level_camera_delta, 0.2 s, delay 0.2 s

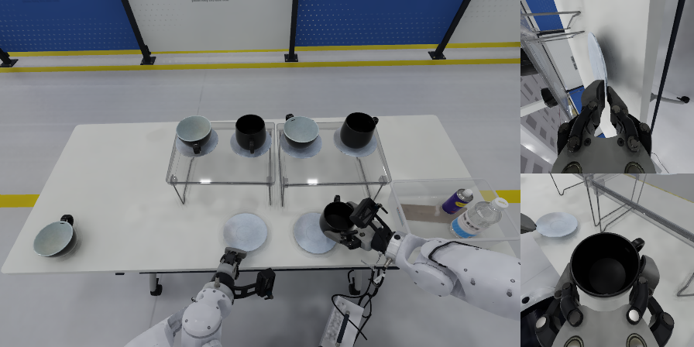R 193 675 315, -71 37 61, 66 2 75, 99. L -79 736 248, 21 53 82, -13 85 -51, 3. Camera 780, -2 82 57, 100 2 0

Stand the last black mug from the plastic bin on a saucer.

R499499501500500501459 L503520498499501500497
